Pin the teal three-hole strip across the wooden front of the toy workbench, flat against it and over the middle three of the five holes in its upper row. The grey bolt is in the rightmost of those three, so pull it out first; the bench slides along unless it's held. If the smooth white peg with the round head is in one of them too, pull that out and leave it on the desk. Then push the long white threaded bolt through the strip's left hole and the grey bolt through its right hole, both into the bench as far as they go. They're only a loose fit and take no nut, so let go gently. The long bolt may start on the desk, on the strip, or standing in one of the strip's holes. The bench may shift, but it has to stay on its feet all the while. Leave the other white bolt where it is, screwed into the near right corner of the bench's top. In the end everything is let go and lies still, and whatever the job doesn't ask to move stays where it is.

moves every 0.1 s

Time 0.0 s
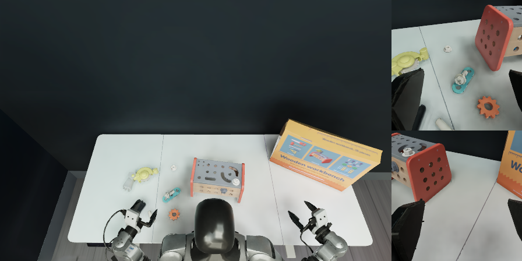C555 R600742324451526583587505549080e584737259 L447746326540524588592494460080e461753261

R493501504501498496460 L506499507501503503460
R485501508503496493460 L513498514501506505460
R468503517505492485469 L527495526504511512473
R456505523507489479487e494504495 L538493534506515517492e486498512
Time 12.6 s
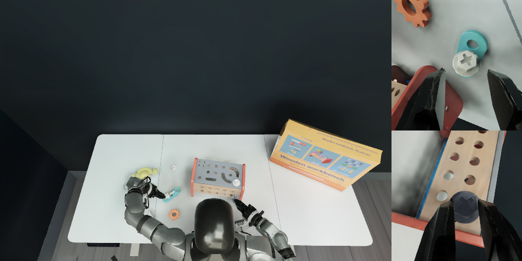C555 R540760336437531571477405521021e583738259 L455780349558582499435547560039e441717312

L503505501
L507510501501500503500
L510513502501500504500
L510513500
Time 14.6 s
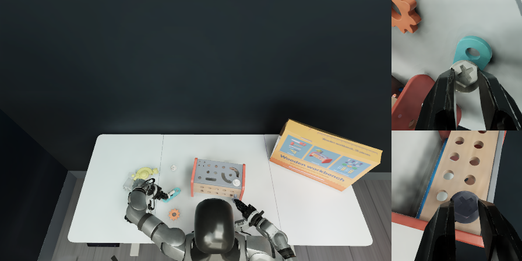C555 R540760336437531571477405521021e583738259 L459786349554584501432543560021e443717314

L499500499500500500481
L499500500500500500481
hold
hold
hold
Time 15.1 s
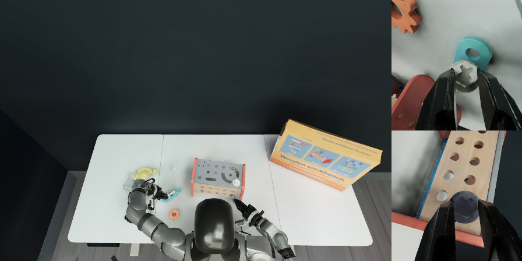C555 R540760336437531571477405521021e583738259 L459786349554584501432543560021e443717313

hold
L500498500
L500495500
L501490500499496500490
L501485500499492499490
L503486499496480497490
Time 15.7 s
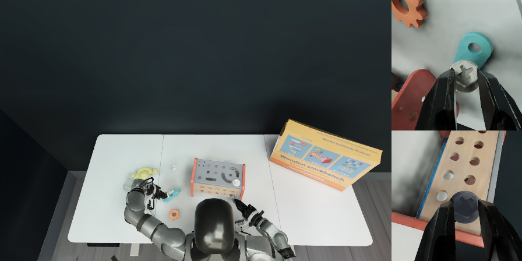C555 R540760336437531571477405521021e583738259 L458783349553585504428543554021e441714312

L505489499493471495490e493487489
L508491499491464492490
L507493497489462490490
L506495495487461487490
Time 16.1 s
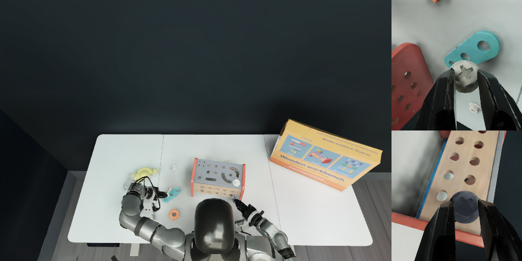C555 R540760336437531571477405521021e583738259 L458780348554582519416552515021e439711307

L508493498487462486490
L508493500487463484490
L507493500487463483490
L506493501486464482490
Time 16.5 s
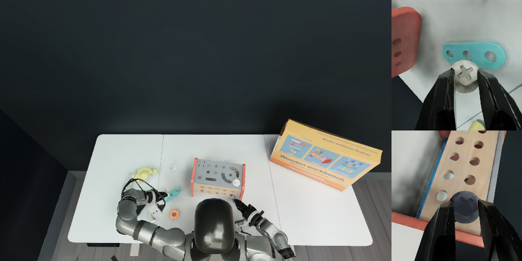C555 R540760336437531571477405521021e583738259 L459779347555577531429563469021e436711303

L505492501485464481490
L504494500483465479490
L503494500482466478490
L503495501482467478490
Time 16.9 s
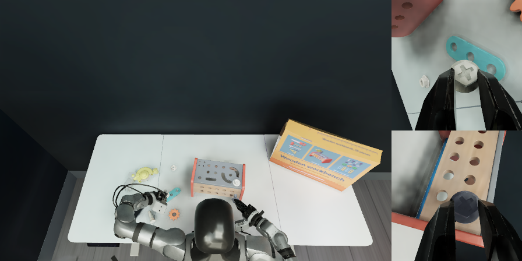C555 R540760336437531571477405521021e583738259 L460778347557572539465565432021e435711300

L500494501481467478490
L500495501480468478490
L500495501480469477490
L499495502479469477490e497502491
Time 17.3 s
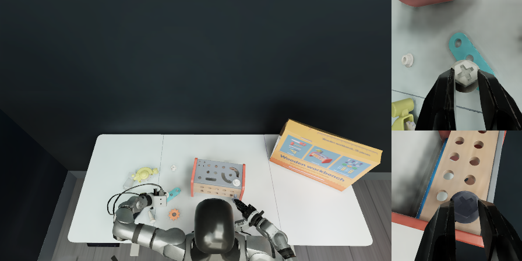C555 R540760336437531571477405521021e583738259 L459777346558569544509548413021e435711298

L498495502478469477490e497501490
L500491506479470477490
L501489509480471477490
L500495504481475480490
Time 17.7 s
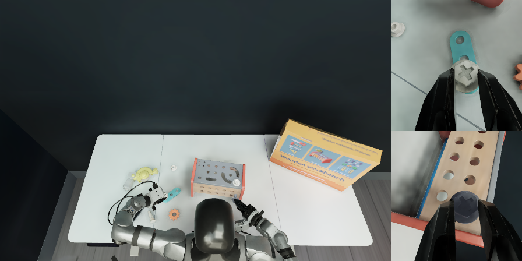C555 R540760336437531571477405521021e583738259 L459776347559566546549516414021e434711296

L499499503484479483490
L499501502491487489490
L500502502496494494490
L501502500498498497490
